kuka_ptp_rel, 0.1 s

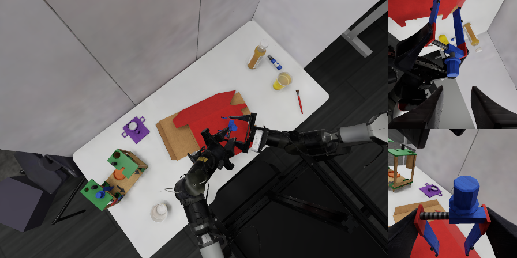R joints 57 88 -41 35 -35 -49, 305 5 256, 79 59 -18, 61 -71 34, 77. L joints -19 82 -72 -59 61 -75, 288 48 341, 19 -86 -48, 93 0 37, 34. Camera 280 197 948, 15 -13 -98, -62 -78 1

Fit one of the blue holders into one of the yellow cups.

R: GRIP(76.5)
L: PTP_REL {A1 0.38, A2 -0.17, A3 -0.09, A4 0.03, A5 0.44, A6 -0.03}
L: GRIP(34.7)
